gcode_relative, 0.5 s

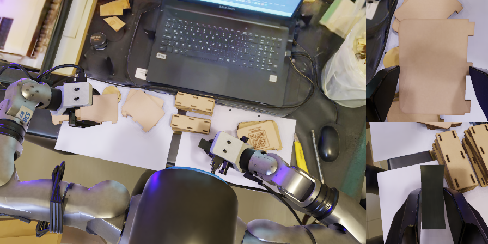R 168 -34 76, 15 72 -68, 98 -21 -1, 22. L 200 261 77, 12 -59 -80, -97 -25 5, 71. Camera 103 27 761, 16 3 -99, 21 -98 1

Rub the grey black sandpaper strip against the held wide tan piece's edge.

T1 G91 G1 X-4.2 Y-2.4 Z-6.7 A-4.7 B0.8 C-0.8 S7.1
T2 G91 G1 X-1.5 Y27.3 Z-4.3 A3.4 B0.6 C2.8 S56.1
